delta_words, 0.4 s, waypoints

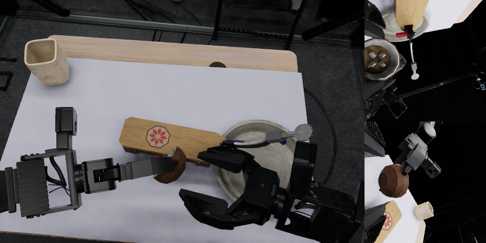R 5 528 138, -92 15 35, 38 40 84, 82. L -14 533 155, 97 15 21, 21 -94 -26, 72. Camera 759, 0 91 41, 100 0 0

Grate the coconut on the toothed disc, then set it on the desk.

R left 42 down 5 away 18 tipaway 1 cw 1 tipright 1 close 1 L right 0 tipaway 0 close 41
